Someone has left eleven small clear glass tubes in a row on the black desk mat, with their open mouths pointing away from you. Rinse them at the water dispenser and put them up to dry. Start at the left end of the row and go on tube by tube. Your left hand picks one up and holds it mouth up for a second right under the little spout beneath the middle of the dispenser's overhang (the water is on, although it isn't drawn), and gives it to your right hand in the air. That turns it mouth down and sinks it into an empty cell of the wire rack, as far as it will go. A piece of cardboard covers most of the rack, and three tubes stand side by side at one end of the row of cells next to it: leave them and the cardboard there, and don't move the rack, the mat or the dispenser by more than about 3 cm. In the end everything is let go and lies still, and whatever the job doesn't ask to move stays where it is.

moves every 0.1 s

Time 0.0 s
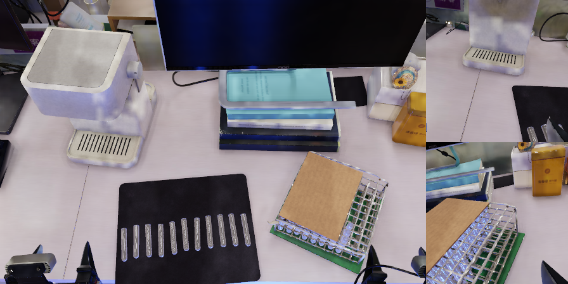C557 R577684311497519598599516500088 L426685314500517599599489502087

L504501501494500500460
L508503502489499500460
L513502505485498499460
L516504507482497499468
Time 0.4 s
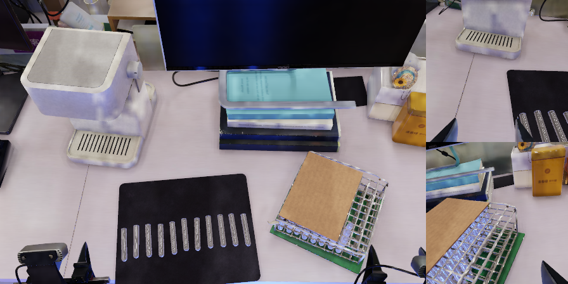C557 R577684311497519598599516500088 L431687315500534594599490503035

L521509509481497499481
L525513510481497499493
L523515510481496499500
L518514509482496499500
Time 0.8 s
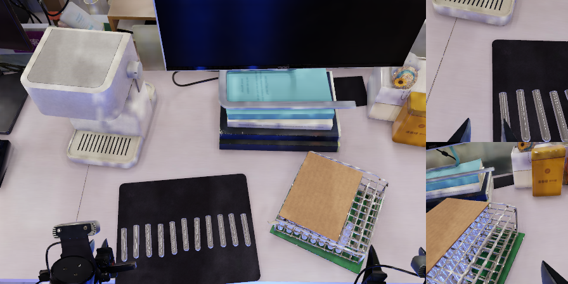C557 R577684311497519598599516500088 L440692318499556583600493506022

L508508505489497499500
L506508503488498499500
L508510504484498499500
L506508502488499499500
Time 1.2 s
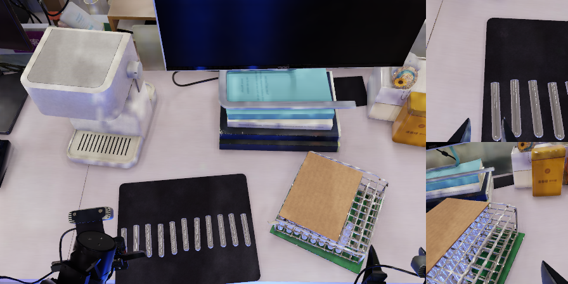C557 R577684311497519598599516500088 L444696321497571570599494510022

L504509500487499499500
L504509501484499500500
L503507500488499499500
L501507498488499499500
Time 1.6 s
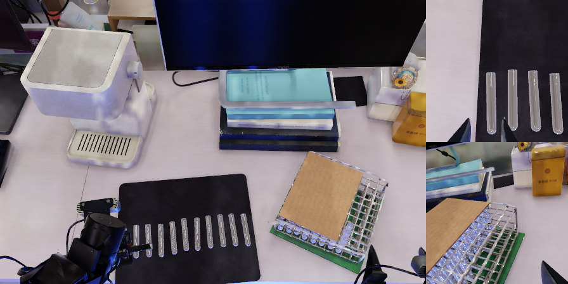C557 R577684311497519598599516500088 L446699321496582557599496512022

L501507499485499500500
L502505500486499500500
L501506497484499499500
L500507497481499499500
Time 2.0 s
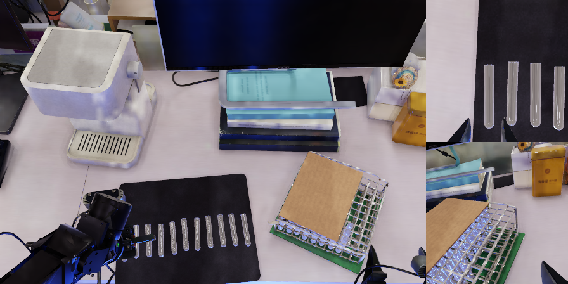C557 R577684311497519598599516500088 L447701323496591540599498514022

L500506497482499500500
L500505495485499500500
L499503495491500500500
L499501495496500500500
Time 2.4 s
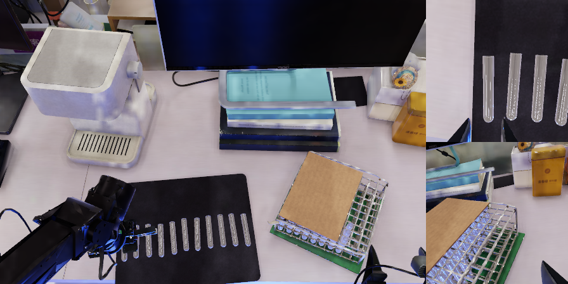C557 R577684311497519598599516500088 L447703322495596526599501515022

L499499497
L499499498
L499499498
L499499498
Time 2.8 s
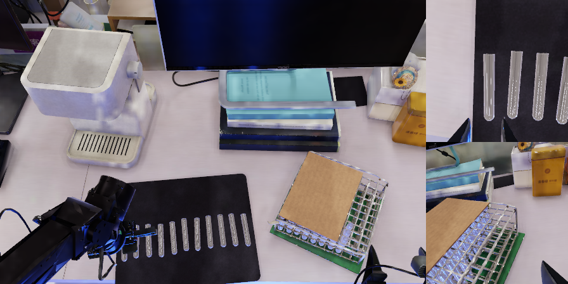C557 R577684311497519598599516500088 L447703322495597525599501515022

L500499498
hold
hold
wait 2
L500506503
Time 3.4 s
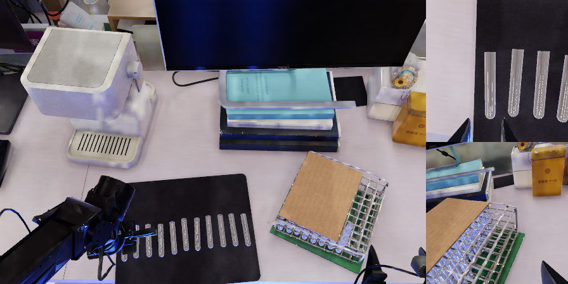C557 R577684311497519598599516500088 L447703322495597525599501515022

L499514506
L498523508
L498526509500501500500
L499523509
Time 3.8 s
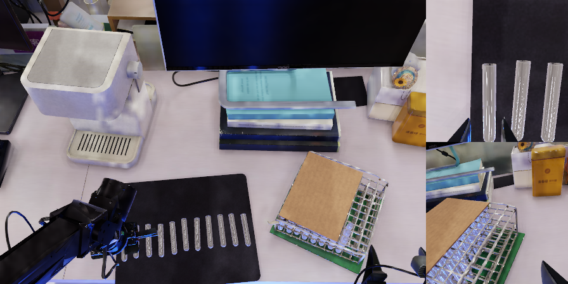C557 R577684311497519598599516500088 L446711324495597524599501515022

L500520508
L500514505
L500509503
L499506502
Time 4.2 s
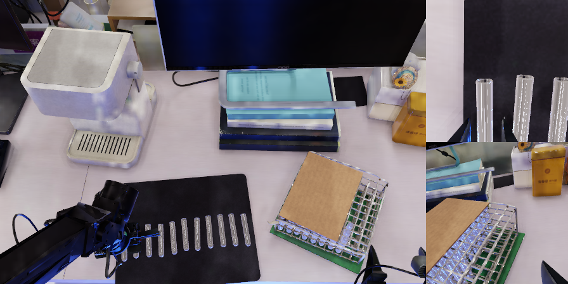C557 R577684311497519598599516500088 L446715326496597525599501515022

L499505501
R494496499499499504460 L499503500499501500486
R489492499499497508460 L500503499499501500486
R479486500499497513460 L499498500502501500494
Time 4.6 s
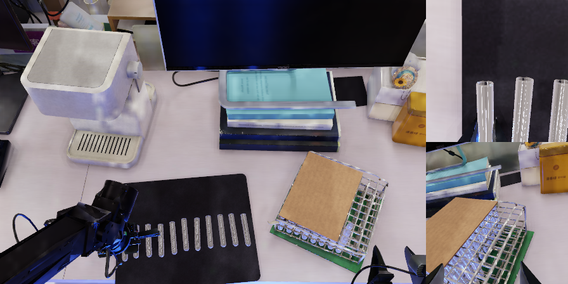C557 R573682311492520598598522503049 L446715326496597525599500514010

R470484502498496517477 L498492500505501501500
R480487502499499512489 L499492500505500501500
R482487505501501511500 L497488505508501501500
R474487507501500511500 L495485506511501501500
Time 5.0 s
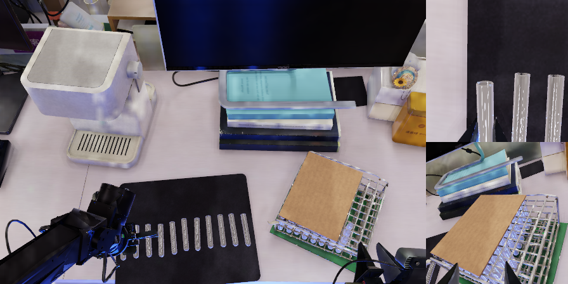C557 R562680312484523596593536507033 L446712326497595532599499513010

R467483508501499513500 L494480508514502501500
R478483506502501510500 L495486507510501501500
R478485507502501511500 L491484513510501501500
R472488509501500512500 L486481519512501501500
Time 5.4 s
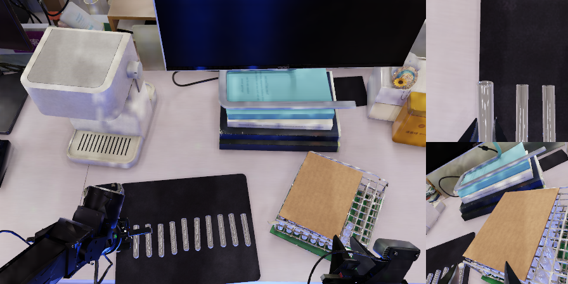C557 R551678314479522595588546509032 L443705329497589545599497511010

R466486510501499514500 L484476523514502502500
R477485507502500511500 L489482517511502502500
R476486508502500511500 L489486520510502501500
R470489510500499512500 L486486525512502501500
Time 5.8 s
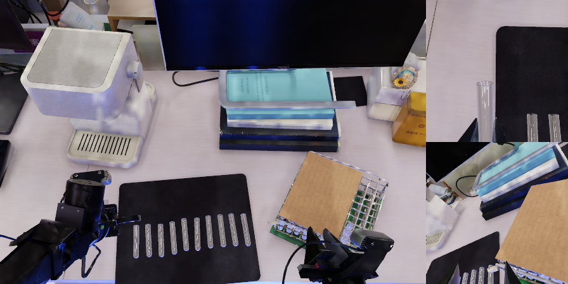C557 R539676317474520594582556511032 L438699336497582557599497510010

R465488511500498514500 L485484530514502501500
R476488508501500511500 L490488523511503500500
R476489508501500511500 L491491524511503500500
R470491510500499512500 L490491529512503500500
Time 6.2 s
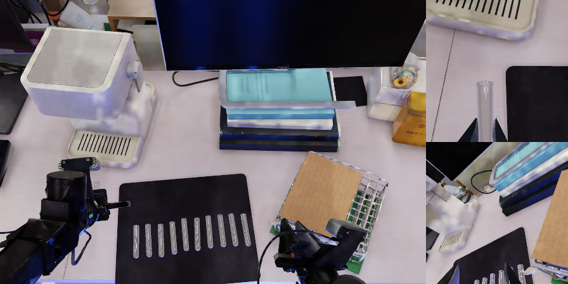C557 R528674321469518593574566512032 L434695345499574567600496507010

R464491512500498513500 L488489534514502501500
R475491509501499511500 L491489526512502501500
R479491508501499512500 L492488529513503501500
R476493509500498513500 L492488536515503500500
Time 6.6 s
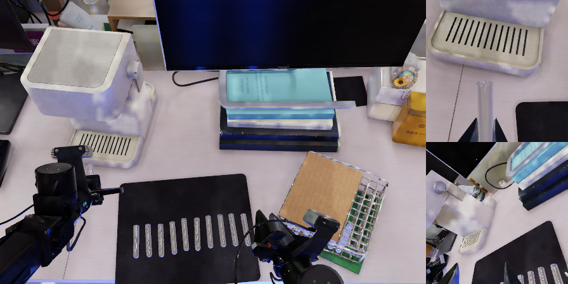C557 R517673325464515592565575513032 L429694355499564577600495505010

R472493509499497514500 L491488539517503500500
R471493510499495517500 L493485541521503501500
R470494510499495519500 L494484543523503501500
R481494506500496514500 L497486529517503501500
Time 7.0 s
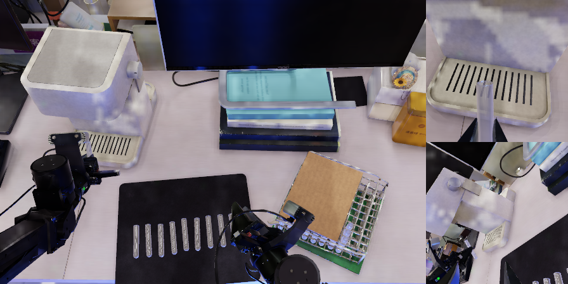C557 R507674328457510590549586514032 L427693369501547588600495501010

R485493506500496514500 L498485525518503501500
R483494508499496516500 L499486527521503501500
R487495506499497513500 L499489520516502501500
R489494505499496514500 L500487517517503501500
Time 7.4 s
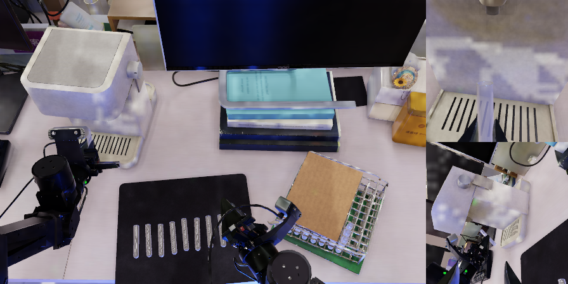C557 R502674330452505588537592514032 L426691376503532595600495498010

R488495506499496516500 L501488518519503501500
R491496504499497513500 L501490513516502501500
R493494503500497511500 L501486512517502501500
R493494504500497511500 L501486512518503501500
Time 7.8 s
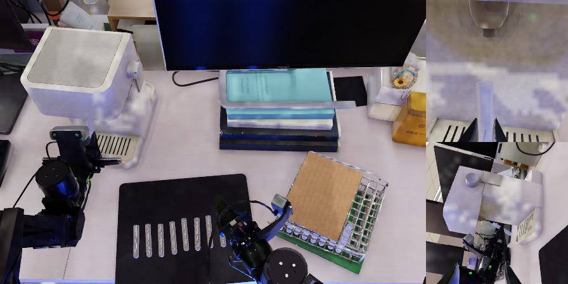C557 R498674332448499585520597514032 L426690382506513599600496495010

R493496504500497510500 L501490510517503501500
R495496503500498508500 L501488508517502501500
R496495502501499506500 L502487507517502501500
R497496502501499504500 L502488506515502501500
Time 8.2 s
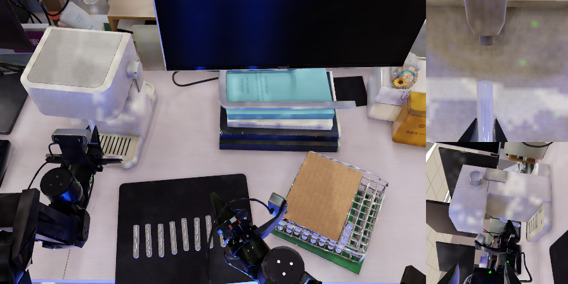C557 R496674333446495584512598513032 L427690386508496600600498492010

R498496502 L502490505513502501500
R499496501 L501491504511502500500
R500496501 L500492502508501500500
R500497501 L500493500505501500500
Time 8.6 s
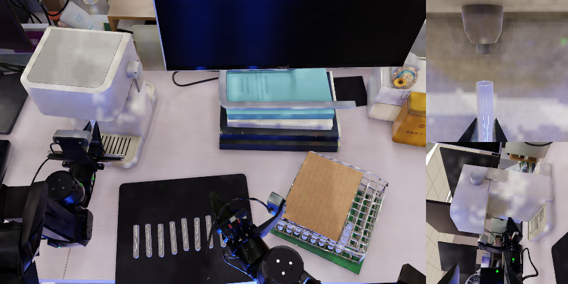C557 R496674333446495584511598513032 L427689387509486599600499491010

R500497501 L501494499503501500500
R500496500 L501495498
R500497500 L500496498
R500498500 L500496499
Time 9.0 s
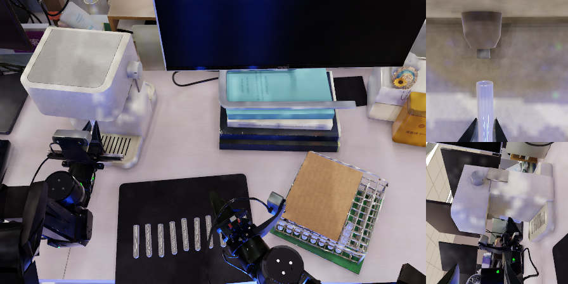C557 R496674333446494584511598514032 L427688387510485598599499490010

R500498500 L500497499
hold
hold
hold
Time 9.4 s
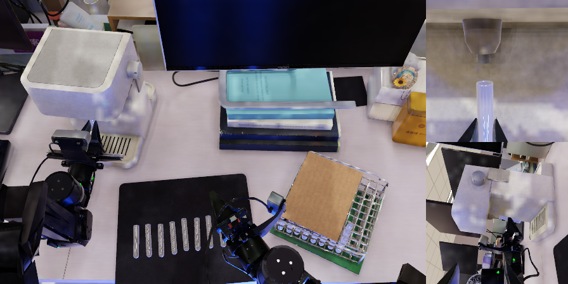C557 R496674333446494584511598514032 L427687387510484598599499490010

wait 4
L500501495498499499500
L500501490496497497500
L501498483492495495500
L502497477488493493500
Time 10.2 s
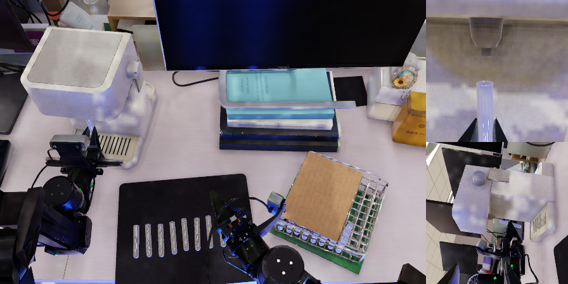C557 R496674333446494584511598514032 L427687382506491599600495493010

L509497472486491491500
L514498470485490491500
L511501478489493493500
L513500481488493493500
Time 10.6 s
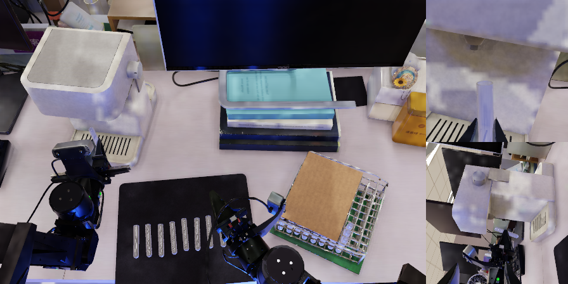C557 R496673333446494584511598514032 L432684371497506600599485504010

L519499478486491492500
L519498482489493494500
L518502483487493494500
L521500481484491493500
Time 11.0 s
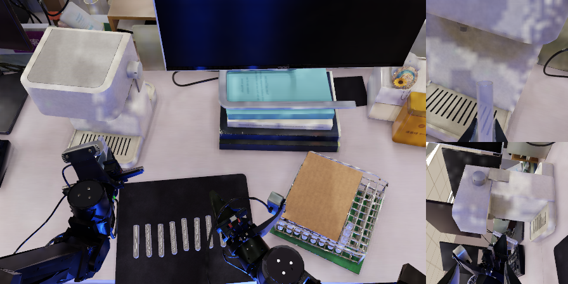C557 R496673333446494584511598514032 L441682364490521597596478515010

L519497484488493494500
L518500484487492494500
L522499483485490493500
L521496486489493494500
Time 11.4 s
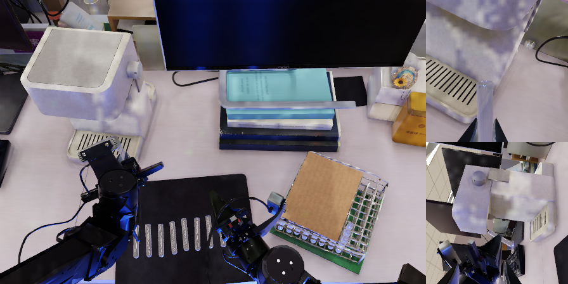C557 R496673333446494584511598514032 L451679359485536592593472526010

L519499484488492495500
L523498482485490494500
L520496485488492495500
L518501484487491496500
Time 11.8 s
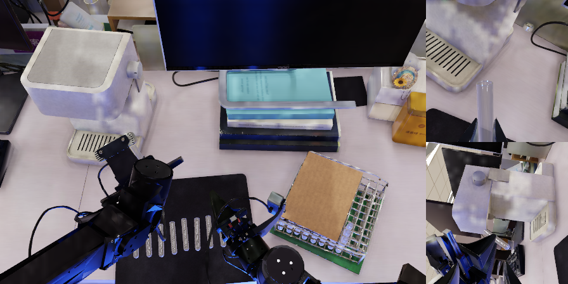C557 R496673333446494584511598514032 L461676354481550585587469537010

L522501482485490495500
L519498484489492496500
L514500484487491495500
L516499484485489494500
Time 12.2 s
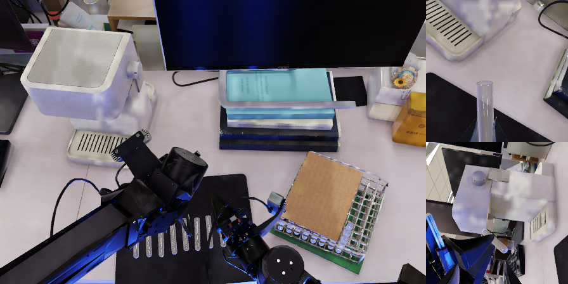C557 R496673333446494584511598514032 L470675350479564574580468550010

L519499483483490493500
L516503482482490493500
L506503487487493496500
L504502488487493496500
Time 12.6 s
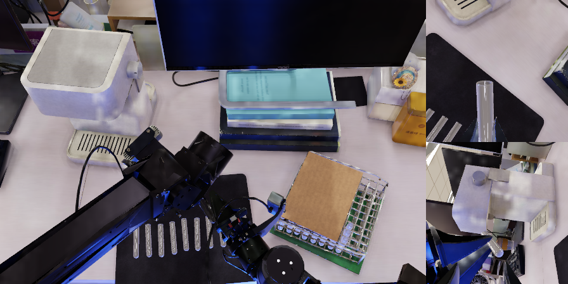C557 R496673333446494584511598514032 L477674346479578559571471564010

L507501489486492495500
L504502489489494497500
L501503489488494497500
L502501491488494496500
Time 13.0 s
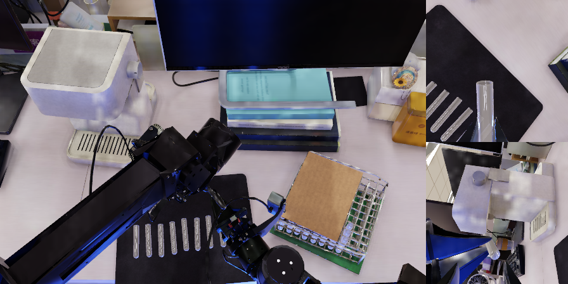C557 R496673333446494584511598514032 L480674344482587546564475573010

L501501491488494496500
L501501490488494497500
L502501490487494496500
L499502491490496498500
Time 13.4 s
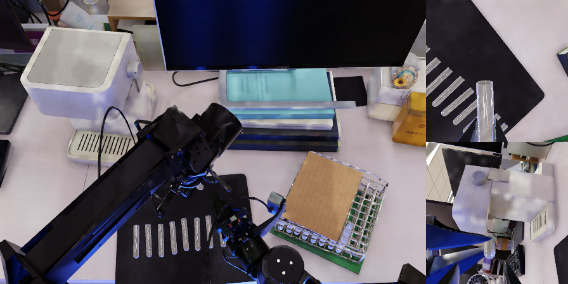C557 R496673333446494584511598514032 L483674343486593533556480580010

L497502491493497500500
L499500492495498501500
L498500494496498501500
L496501495497499502500
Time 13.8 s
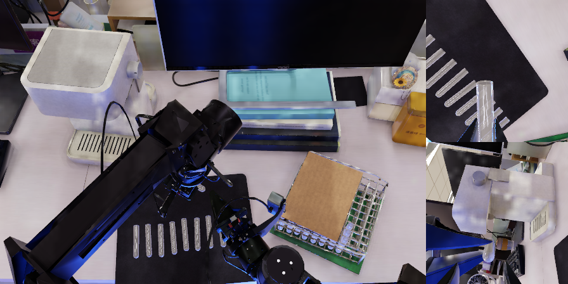C557 R496673333446494584511598514032 L483674342487595529553482583010

L496501495
L496500496
L496500496
L496500496
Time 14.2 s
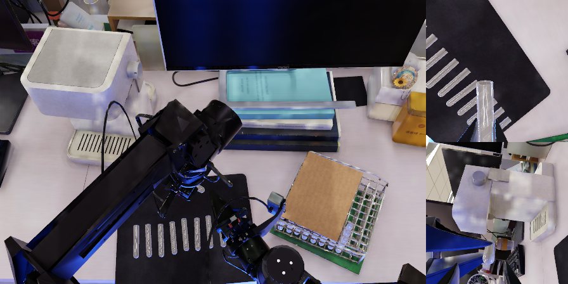C557 R496673333446494584511598514032 L483674341486595527553484583010

L497500497
L498500499
hold
hold
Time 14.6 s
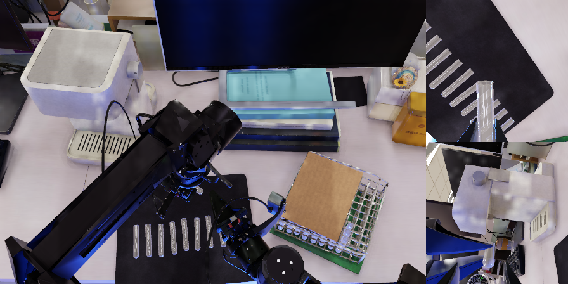C557 R496673333446494584511598514032 L482674341485595527553485583010

hold
hold
hold
R496501503
R492501506
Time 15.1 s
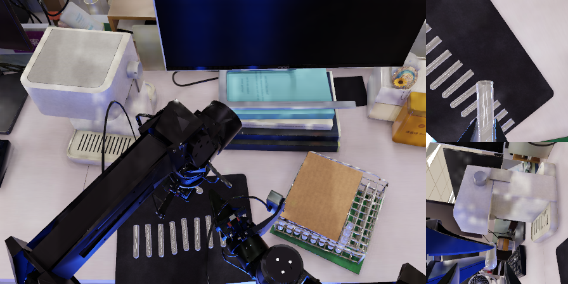C557 R495673334446493584510598515032 L482674341485595527553485583010

R488504508
R486506509
R488506508499500499489
R490505506499500499489
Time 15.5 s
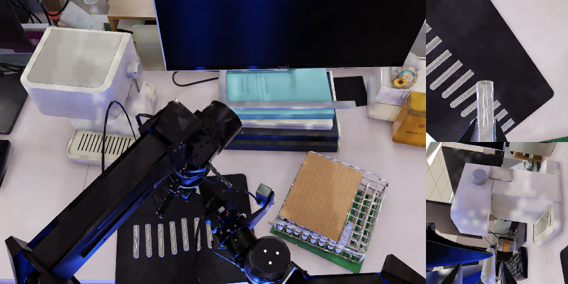C557 R490673338446493584510598515025 L482674341485595527553485583010

R493504504499500499494
R495504502
R497504501499500500484
R498505500499501500484
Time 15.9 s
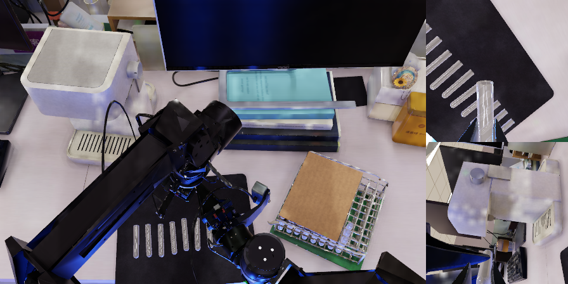C557 R489674339446494584510598514012 L482674341485595527553485583010

R499503500499500500493
hold
hold
hold
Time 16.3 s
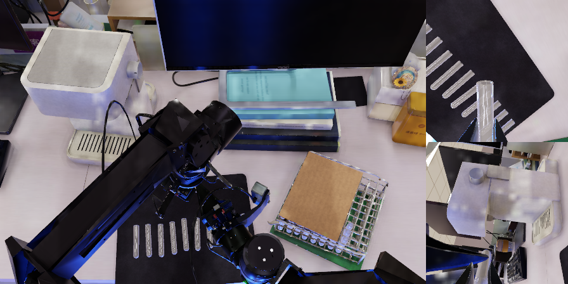C557 R489674339446494584510599514010 L482674341485595527553485583010

L500500500500500499520
L500500500500500499520
L501500499500500499512
hold
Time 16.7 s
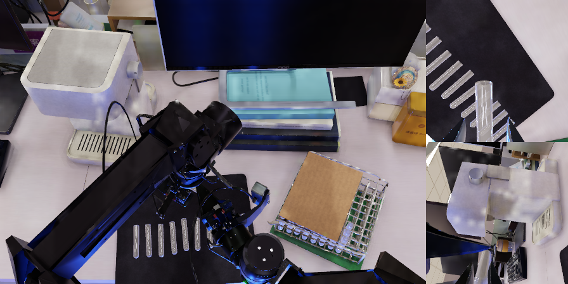C557 R489674339446494584510599514010 L482675341485595527553485583029

hold
hold
hold
R502500499501499498500
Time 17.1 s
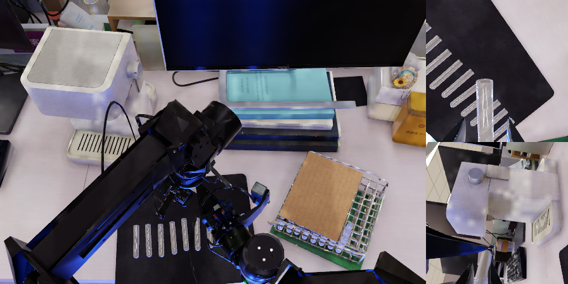C557 R489674338446494584510599513010 L482675341485595527553485583029

R504499497501498497500
R511498494502495491500 L498499501500501500500
R517496493504492487500 L496499502
R526495492505490484500 L493500503500503501500
